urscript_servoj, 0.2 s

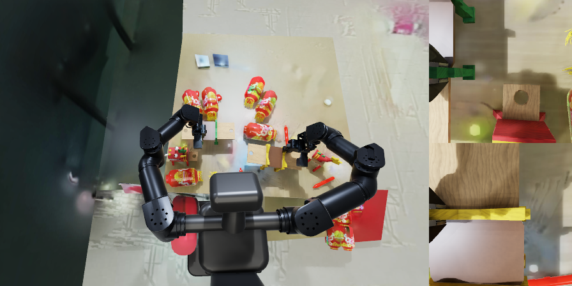R joints -92 -68 126 -85 48 -49 12, 371 -372 154, 5 29 -95, 15 94 30, 12. L joints -71 23 -95 -54 -38 -52 -55, 487 135 132, -1 0 -100, 4 100 0, 12. Camera 32 51 1326, 32 0 -95, -3 -100 -1
servoj([-1.6004, -1.1950, 2.1917, -1.4846, 0.8436, -0.8525, 0.2132]) # right
rq_move(226) # right
servoj([-1.2398, 0.3977, -1.6557, -0.9494, -0.6613, -0.9151, -0.9585]) # left
rq_move(226) # left

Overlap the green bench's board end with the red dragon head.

rq_move(255) # right
servoj([-1.2416, 0.4017, -1.6539, -0.9534, -0.6632, -0.9129, -0.9567]) # left
rq_move(255) # left
